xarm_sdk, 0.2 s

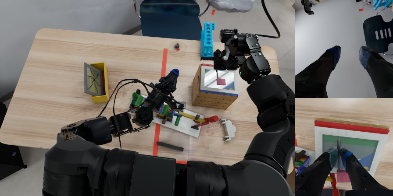R 425 -183 194, 22 5 -97, 10 -99 -3, 4. L 371 -25 217, 90 -44 1, 12 24 -96, 29. Camera -6 22 863, 38 5 -92, 13 -99 0
right.set_servo_cartesian([424.7, -182.6, 194.2, -178.2, -12.7, 5.3])
right.set_gripper_position(38)
left.set_servo_cartesian([370.7, -24.6, 217.4, -89.6, 15.5, -116.3])
left.set_gripper_position(265)

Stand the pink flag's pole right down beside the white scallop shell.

right.set_servo_cartesian([435.1, -150.2, 208.0, -175.1, -14.7, 5.0])
right.set_gripper_position(0)
left.set_servo_cartesian([371.3, -24.8, 217.7, -90.0, 15.3, -116.0])
left.set_gripper_position(258)
